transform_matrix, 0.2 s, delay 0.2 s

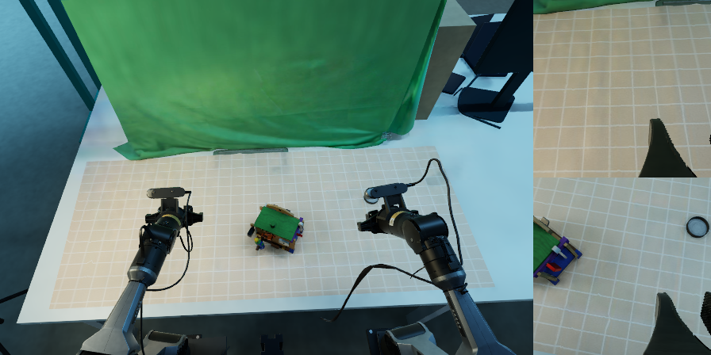R 270 -238 268, 56 11 -82, 20 -98 0, 26. L 333 281 217, 71 5 -70, 3 -100 -5, 37. Camera -112 33 1027, 56 0 -83, -2 -100 -2
right matrix: 0.805 0.202 0.558 0.270 0.167 -0.979 0.113 -0.238 0.570 0.002 -0.822 0.268; gripper: 0.026
left matrix: 0.706 0.026 0.708 0.333 -0.018 -0.998 0.055 0.281 0.708 -0.051 -0.705 0.217; gripper: 0.037

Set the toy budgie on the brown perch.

right matrix: 0.805 0.202 0.557 0.269 0.167 -0.979 0.114 -0.238 0.569 0.001 -0.822 0.267
left matrix: 0.810 -0.072 0.582 0.292 -0.073 -0.997 -0.021 0.269 0.582 -0.026 -0.813 0.243
